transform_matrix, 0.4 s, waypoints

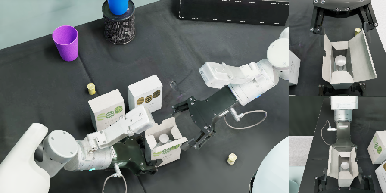R 391 -19 125, -3 86 -51, 100 3 0, 64. L 397 41 44, 2 -77 -64, -100 -3 0, 36. Camera 6 207 961, 50 -19 -85, -36 -93 0
right matrix: -0.012 1.000 -0.029 0.391 0.507 0.031 0.861 -0.019 0.862 -0.004 -0.507 0.125; gripper: 0.064
left matrix: 0.015 -1.000 0.022 0.397 -0.637 -0.027 -0.770 0.041 0.770 -0.003 -0.638 0.044; gripper: 0.036

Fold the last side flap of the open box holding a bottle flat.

right matrix: -0.012 1.000 -0.027 0.383 0.500 0.030 0.865 -0.015 0.866 -0.004 -0.500 0.126; gripper: 0.035
left matrix: 0.016 -1.000 0.022 0.397 -0.638 -0.027 -0.769 0.041 0.770 -0.002 -0.638 0.044; gripper: 0.033
